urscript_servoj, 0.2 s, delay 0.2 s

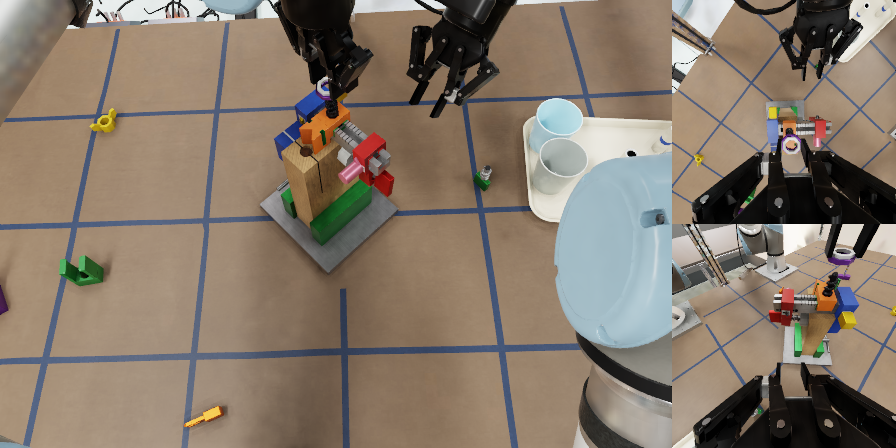R joints 90 -50 54 298 -66 217, 624 -136 215, -50 43 -76, 69 72 -5, 33. L joints -111 -116 -60 -94 89 28, 583 1 322, -2 -2 -100, -75 -66 3, 31. Camera 170 -22 809, 41 3 -91, -2 -100 -4
servoj([1.5639, -0.8674, 0.9426, 5.1997, -1.1470, 3.7907]) # right
rq_move(159) # right
servoj([-1.9378, -2.0301, -1.0509, -1.6481, 1.5559, 0.4802]) # left
rq_move(164) # left

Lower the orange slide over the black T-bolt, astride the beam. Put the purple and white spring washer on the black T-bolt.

servoj([1.5555, -1.1800, 1.6519, 4.2563, -1.5602, 4.0835]) # right
rq_move(158) # right
servoj([-1.9404, -2.0393, -1.0539, -1.6366, 1.5558, 0.4772]) # left
rq_move(254) # left
